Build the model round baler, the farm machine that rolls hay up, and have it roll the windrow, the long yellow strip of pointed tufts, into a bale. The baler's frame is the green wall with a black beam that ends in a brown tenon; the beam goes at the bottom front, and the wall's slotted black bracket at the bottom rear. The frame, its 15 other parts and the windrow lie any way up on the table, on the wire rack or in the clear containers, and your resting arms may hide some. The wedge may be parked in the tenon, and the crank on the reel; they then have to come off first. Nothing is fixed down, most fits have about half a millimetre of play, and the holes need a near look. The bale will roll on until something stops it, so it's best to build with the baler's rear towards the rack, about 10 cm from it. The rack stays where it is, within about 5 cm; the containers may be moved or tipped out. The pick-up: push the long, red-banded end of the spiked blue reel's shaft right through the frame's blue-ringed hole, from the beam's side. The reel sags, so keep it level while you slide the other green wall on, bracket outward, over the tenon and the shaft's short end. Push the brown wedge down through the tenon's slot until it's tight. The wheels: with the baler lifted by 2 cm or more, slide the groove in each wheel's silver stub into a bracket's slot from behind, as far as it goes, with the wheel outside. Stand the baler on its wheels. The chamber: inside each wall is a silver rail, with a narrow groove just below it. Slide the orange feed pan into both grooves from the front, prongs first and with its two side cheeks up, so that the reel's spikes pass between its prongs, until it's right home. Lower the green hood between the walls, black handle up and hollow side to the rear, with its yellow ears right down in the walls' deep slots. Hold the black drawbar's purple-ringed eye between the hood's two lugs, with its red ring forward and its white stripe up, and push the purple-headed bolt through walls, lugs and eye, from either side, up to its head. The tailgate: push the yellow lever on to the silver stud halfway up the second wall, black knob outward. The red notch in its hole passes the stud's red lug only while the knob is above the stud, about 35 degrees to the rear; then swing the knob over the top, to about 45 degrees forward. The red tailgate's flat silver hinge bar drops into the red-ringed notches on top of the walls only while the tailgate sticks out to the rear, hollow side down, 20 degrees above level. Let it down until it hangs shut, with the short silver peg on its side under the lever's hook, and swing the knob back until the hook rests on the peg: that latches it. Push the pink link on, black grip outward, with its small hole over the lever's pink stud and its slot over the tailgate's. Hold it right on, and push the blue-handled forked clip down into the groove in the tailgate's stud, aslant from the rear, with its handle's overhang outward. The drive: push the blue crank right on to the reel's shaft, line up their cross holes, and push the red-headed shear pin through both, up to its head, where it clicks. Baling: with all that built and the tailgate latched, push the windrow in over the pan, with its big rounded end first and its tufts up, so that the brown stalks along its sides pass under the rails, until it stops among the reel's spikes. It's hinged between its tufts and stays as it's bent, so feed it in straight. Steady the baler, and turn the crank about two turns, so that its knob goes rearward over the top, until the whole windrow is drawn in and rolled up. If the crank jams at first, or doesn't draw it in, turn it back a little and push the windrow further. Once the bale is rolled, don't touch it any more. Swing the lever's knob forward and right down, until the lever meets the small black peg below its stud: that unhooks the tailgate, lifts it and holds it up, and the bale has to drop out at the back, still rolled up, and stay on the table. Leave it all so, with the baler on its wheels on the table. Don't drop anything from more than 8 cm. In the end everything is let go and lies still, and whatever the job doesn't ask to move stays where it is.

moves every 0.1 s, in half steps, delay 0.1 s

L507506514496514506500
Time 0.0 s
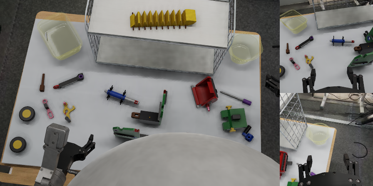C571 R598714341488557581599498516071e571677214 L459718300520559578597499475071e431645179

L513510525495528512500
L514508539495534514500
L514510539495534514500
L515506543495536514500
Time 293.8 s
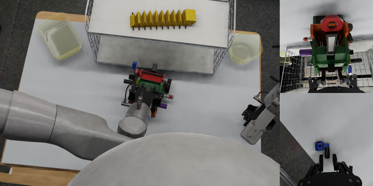C571 R585751312485597479422501562021e609626276 L507724334518571568403501524025e426640295

R495530490 L502504500500500502475
R500518494500500500479 L500502498498500500485
R500508496500500500479 L500502498498500500488
R502502500500500500489 L500502500500500500488
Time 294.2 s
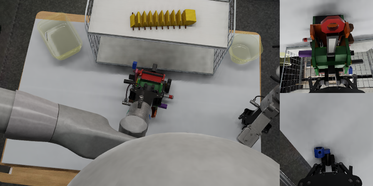C571 R584755311484597479422501562011e608629276 L507724335517571568403501524014e426640295

R502502500500498500490 L500502498500500500488
R502502500500498500490 L500502498
R502492500
R500484498
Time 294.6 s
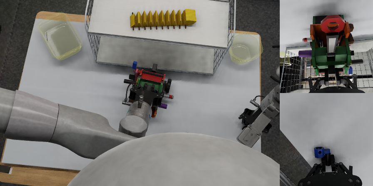C571 R584755311484596479421500562011e608629276 L507724335517571568403501524014e426640295

R502476500
R502474502 Le504492508
R502478502 Le506490508
R502482502e513494489
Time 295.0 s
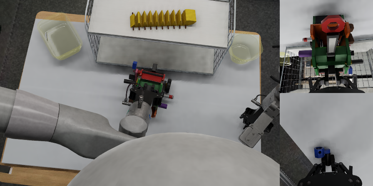C571 R584751311484596479421501561011e610626275 L507724335517571569403501523014e427640296

R502484502e513496489
R500486500
R500486500
R500484504
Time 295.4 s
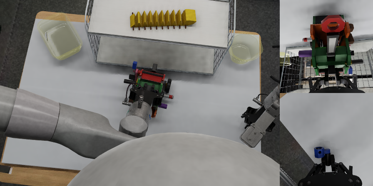C571 R584749310485596479421501561011e612625274 L507724335517571569403501524014e427639296

R498488504
R498494502
R500496502
hold
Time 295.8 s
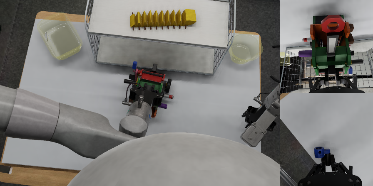C571 R584747311485597479421501561011e612624274 L507724335517571568403501524014e427639296

hold
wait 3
R479484511500514500490
R457468525500528500490
R444464535502534502490
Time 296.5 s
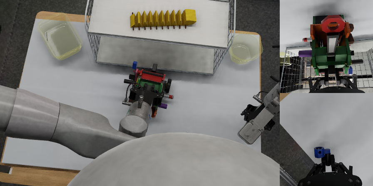C571 R581745312483596480426501567011e613624274 L507724335517571568403501524014e427639296

R444468535502534502490
R444476535502534500490
R440480538502534500490
R436486536502534502490
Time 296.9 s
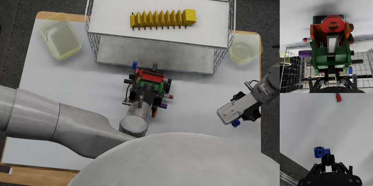C571 R569738321478597487449500586011e612623275 L507724335517571568403501524014e427639296

R436492534500534502490e484522507
R438502532500534500490e480528509
R436508528500534502490
R440514530500534502490
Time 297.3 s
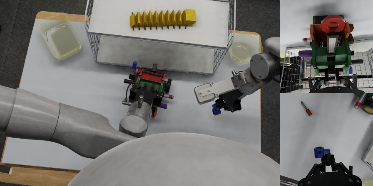C571 R558737327475597493470499595011e609626276 L507724335517571568403501524014e427639296

R442518529500534500490
R441526525500534500490
R443528521500532500490
R467520512500520500490
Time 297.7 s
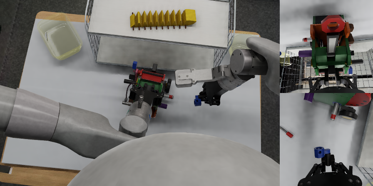C571 R547740333474596500495499600011e603631279 L507724335517571568403501524014e427639296

R472520508500516500490e484530497
R477524511500520500490
R470528504500520502490
R478520501500514500490
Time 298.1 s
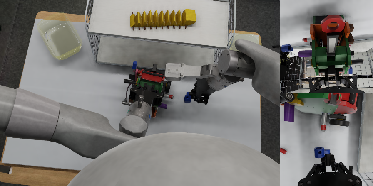C571 R541744336474596504509498600011e599636279 L507724335517571568403501524014e427639296

R484518501500510500490
R486516505500510500490
R488516501500510500490
R488514501500510500490
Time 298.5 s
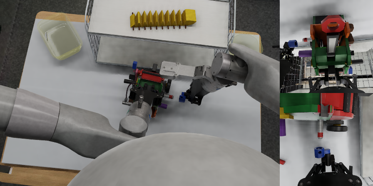C571 R538747337474596506517498599011e597640279 L507724335517571568403501524014e427639296

R488514501500508500490
R488514503500508500490
R492510500500506500490
R496506498
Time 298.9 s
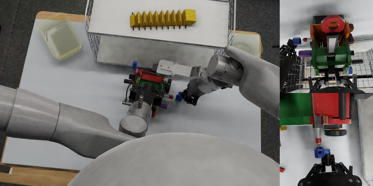C571 R536749337474596508523498597011e595642279 L507724335517571568403501524014e427639296

hold
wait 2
R498500500508500498490
R498498502514500497490
R500498496516500497490
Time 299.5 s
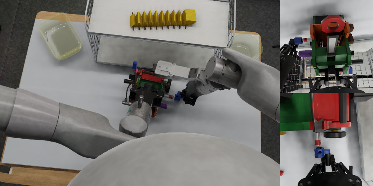C571 R535749338475596512524494597011e596642278 L507724335517571568403501524014e427639296

R504500498518502497490
R500502496512500497490
R498502496
R494500500
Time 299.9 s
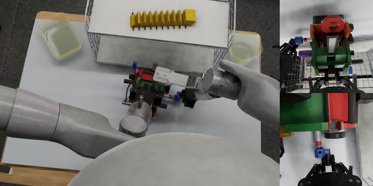C571 R535749338477595521524484596011e599644275 L507724335517571568403501524014e427639296

R490500503
R490500503
R492500502
R494500502
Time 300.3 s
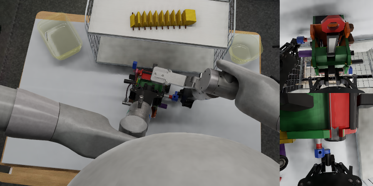C571 R534749338477595522524484596011e598644276 L507724335517571568403501524014e427639296

hold
hold
hold
R496500502
R490500503
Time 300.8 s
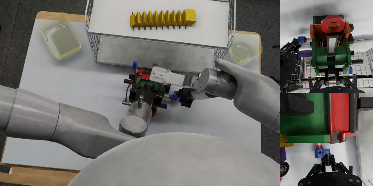C571 R533749338477595522524484596011e597644276 L507724335517571568403501524014e427639296

R486500503
R486502503
R492502502
hold
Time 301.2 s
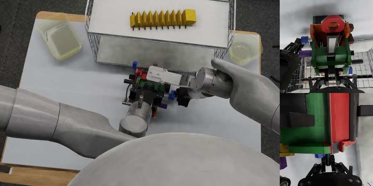C571 R531749339477595522524484596011e596644276 L507724335517571568403501524014e427639296

hold
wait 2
R498500500502500508490
R496502500503500516490
R496504500497500516490
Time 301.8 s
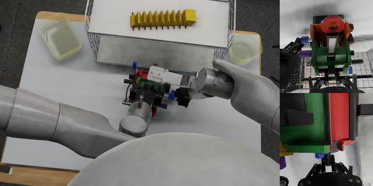C571 R531750339474594522524484596011e596645276 L507724335517571568403501524014e427639296

R496502500493498512490
R496502500486498509490
R496502500484498507490
R496500500482496505490
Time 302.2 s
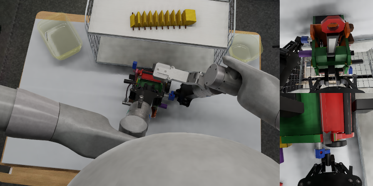C571 R531751339466593516525493597011e596645276 L507724335517571568403501524014e427639296

R496500500482496505490
R496502502482498503490
R496502500482498503490
R496502500482496505490
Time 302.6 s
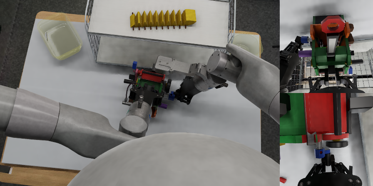C571 R531751338463593502523507597011e590645280 L507724335517571568403501524014e427639296

R496500502484496505490
R496500502490498503490
hold
hold
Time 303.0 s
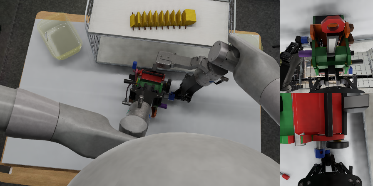C571 R530752338461592493521517596011e584645282 L507724335517571568403501524014e427639296

hold
hold
R498498502502500500514
hold
hold
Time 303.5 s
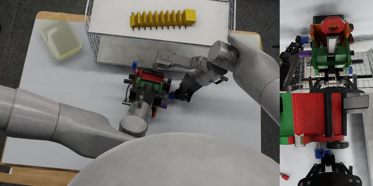C571 R530752339461592494521516596016e584645282 L507724335517571568403501524014e427639296

R500500496498500500493
R498500496498500500491
R500500498500500500493
hold
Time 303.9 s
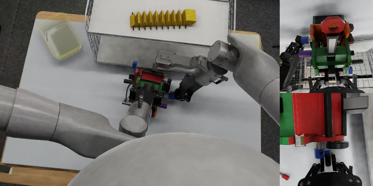C571 R530751338461592493521516596015e584645282 L507724335517571568403501524014e427639296

hold
hold
hold
R500504498502500498500
R500506494504500496500
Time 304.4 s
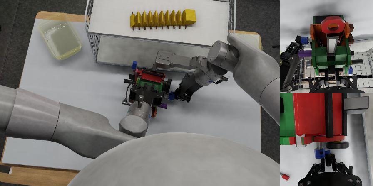C571 R530751338461592494521516596014e584645282 L507724335517571568403501524014e427639296

R499506490504500496500
R499508488504498496500
R497508486504498496500
R497508486502498496500
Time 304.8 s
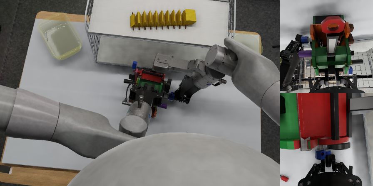C571 R530752338464593497522512597014e586645282 L507724335517571568403501524014e427639296

R499508484502500496500
R499506484
R499504484
R503502488
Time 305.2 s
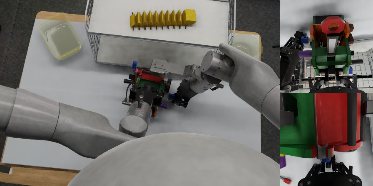C571 R529753335466594498522510597014e588645281 L507724335517571568403501524014e427639296

R506502492
R508504498
R506504500
R506502500
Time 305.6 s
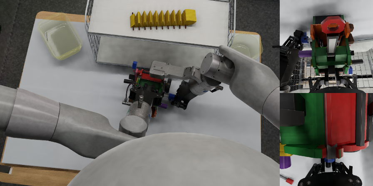C571 R528753334466594498522510597014e588645280 L507724335517571568403501524014e427639296

R506502500
R506502500
R506502500
R504502500
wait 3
R500502500500500500508
R498502500500500500508
R500492500500500500506
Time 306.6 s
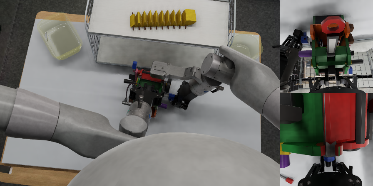C571 R529753334466594498522510597018e589645280 L507724335517571569403501524014e427639296

R502480500
R508472504
R512468505
R512462503
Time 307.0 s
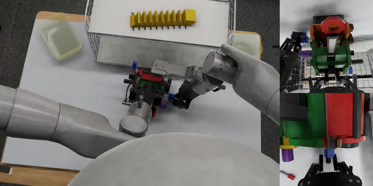C571 R530750334466594498522510597021e591643280 L507724335517571569403501524014e427639296

R514458503
R508472504 L500498500
R502488504 L500496502500502500490e502486508
R498496500 L498498502500506500490e498484508
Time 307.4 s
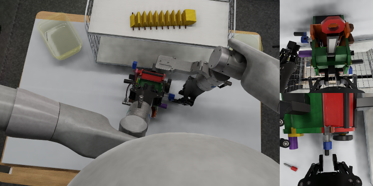C571 R532745334466594498522510597021e595640280 L507724335517571568403501524014e427639296

L496498502502508500490
L494498504502508500490
L492498506500510502490
L490498507500510502490
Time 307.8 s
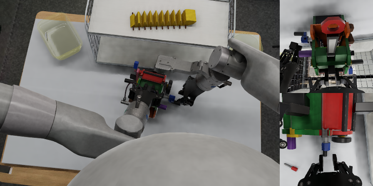C571 R532744334466594498522510597021e595640280 L507724335522571567405501530014e426636297

L490498507502508502490
L490498507502508502490
L490498507502508500490
L490498507
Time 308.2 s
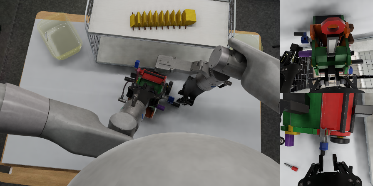C571 R532744334466594498522510597021e595640280 L507724335526571565407501536014e424634297

L490500507500504502490
R505498488504486502500 L492500506
R509494475510472501500 L492498506
R516492469510466501500 L492498506
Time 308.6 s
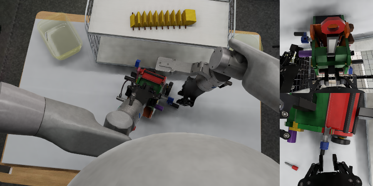C571 R532744333465594498515508598021e597639279 L506724335529571564408501539014e422633297

R516490467508466502500 L494498506
R518488469508466500500 L494500504
R518486467508466500500 L496500504
R516484469508464500500e525488487 L496498504
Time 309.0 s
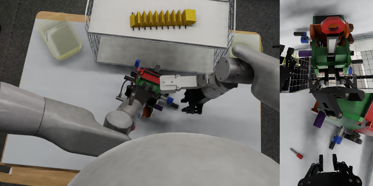C571 R535741326465594495491502600021e602636278 L506724335528571564408501539014e422633297

R518486469506464500500e521490489 L496500504
R512488467504466500495
R516490469504466498495
R512490471504466498500
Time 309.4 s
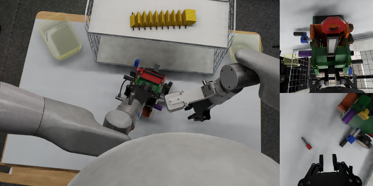C571 R537738319467594490465498594019e606633276 L506724335528571565408501539014e422633297

R512494473504466498500
R511498475504464496500
R511502477502464494500
R505506480502466496500
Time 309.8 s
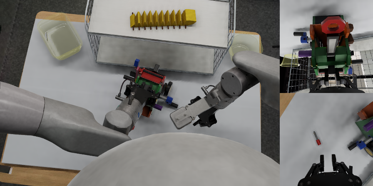C571 R540737314473595485443497582017e606630277 L506724336528571565408501539014e422633297

R499510484502468496500
R501510488500478496500
R498510494500484496500e488510505
R500512496502484496500e488512503
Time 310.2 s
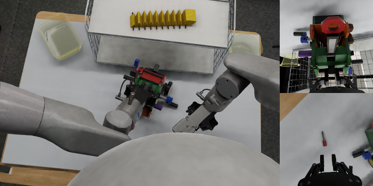C571 R541739311479596481429498570017e604630279 L505724336528571565408501539014e422633297

R494514492500484498500
R496514492500484498500
R500514494500486498500
R500510496500492498500
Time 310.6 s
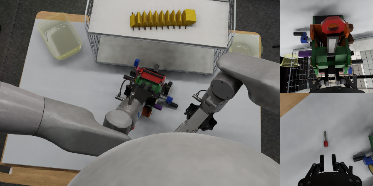C571 R540741310482596479422499562017e602631280 L505724336528571565408501539014e422633297

R500506498
R500504496
R502504498
hold
hold
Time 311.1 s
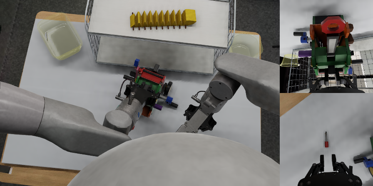C571 R540741310483596479420499560017e601631281 L505724336528571565408501539014e422633297

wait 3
R498514496
R496526494
R491538490
R491542490
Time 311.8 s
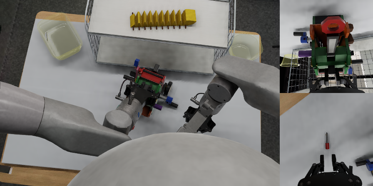C571 R540745309484596479420500560017e600633281 L505724336528571565408501539014e422633297

R491542488
R493538490
R494532492
R494526492
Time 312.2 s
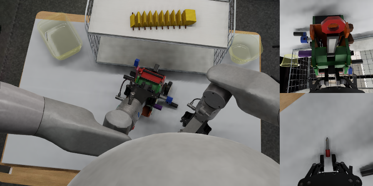C571 R539753308484596479420500560017e596637281 L505724336528571565408501539014e422633297

R496514494500502500483
R498506498500502500483
R498500502500500500491
R498500502500500502492
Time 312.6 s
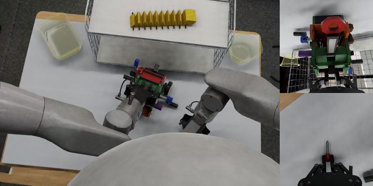C571 R538755307484596479420500560009e595639280 L505724336528571565408501539014e422633297

R500500500500500502492
R500492500
R500482500
R500458502
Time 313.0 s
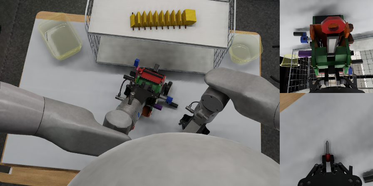C571 R538755307483596479420500560008e596638280 L505724336528571565408501539014e422633297

R500440506
R500458508
R500482508e510500493
R500496502e504508494
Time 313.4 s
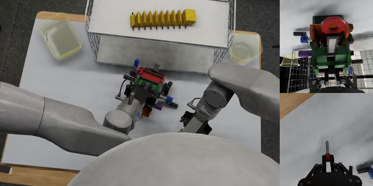C571 R538747307483596479420499560008e599635280 L505724336528571565408501539014e422633297

hold
hold
hold
hold
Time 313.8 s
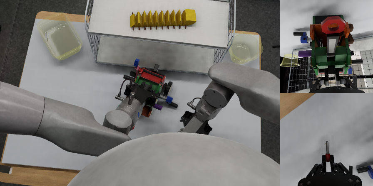C571 R538747307483596479420499560009e599636280 L505724336528571565408501539014e422633297

R496498502492514502492
R490498505484528507492
R490502507480532509492
R488504503480532509492
R488504503480532509492
